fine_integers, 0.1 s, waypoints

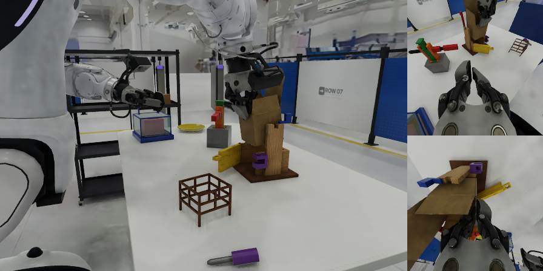R 487 -157 153, 17 -3 -98, -98 7 -17, 2. L 314 56 168, 71 -67 -21, -68 -73 0, 0. Camera 161 -746 267, 33 91 -24, 94 -34 0
48700,-15740,15329,-20673,22122,-2125,160,31434,5640,16803,19888,-7826,16061,0

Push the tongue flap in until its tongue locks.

49093,-15245,14329,-20176,21784,-1481,0,31383,5742,16735,19813,-7889,16016,19
